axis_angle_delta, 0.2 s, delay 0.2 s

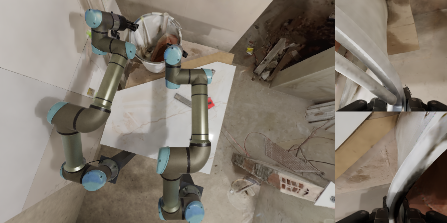R 894 61 250, 55 4 -84, 14 98 13, 18. L 963 358 253, 55 -29 -78, 31 94 -13, 23. Camera 440 -18 1139, 8 3 -100, 29 -96 -1

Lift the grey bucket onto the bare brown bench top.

right position: 0.0 0.3 -0.1; rotation: 0.67 -0.58 0.47 0.5; gripper: 0.0
left position: 0.1 -0.4 -0.2; rotation: -0.33 -0.51 -0.79 0.4; gripper: 0.0
